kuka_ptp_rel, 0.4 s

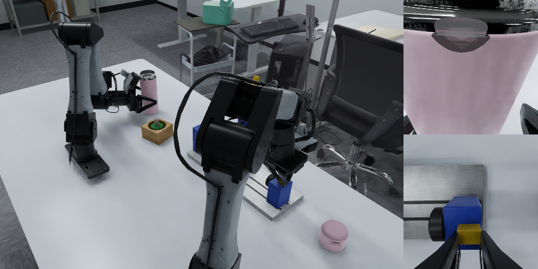R joints 23 98 73 -52 5 20, 335 -184 108, 23 1 -97, 4 -100 0, 22. L joints 50 115 23 70 63 17, 320 461 68, 95 -25 -17, -24 -97 5, 87. Camera -234 -591 692, 50 66 -56, 79 -61 0

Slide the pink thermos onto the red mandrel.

R: PTP_REL {A1 0.00, A2 -0.01, A3 0.04, A4 -0.05, A5 0.00, A6 0.00}
R: GRIP(0.5)
L: PTP_REL {A1 0.01, A2 0.71, A3 -0.14, A4 1.47, A5 0.09, A6 -0.53}
L: GRIP(88.5)
